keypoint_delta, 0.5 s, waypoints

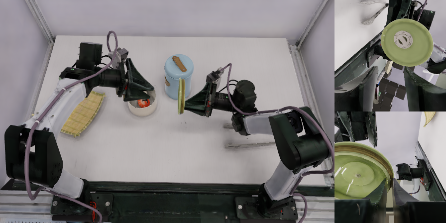R 54 750 459, -98 1 21, 1 100 -2, 4. L -66 693 481, 90 39 20, 37 -92 10, 37. Camera 945, 0 87 50, 100 0 0

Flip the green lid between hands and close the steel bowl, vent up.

R500499501500504499499495500 L523485499506430478533447488
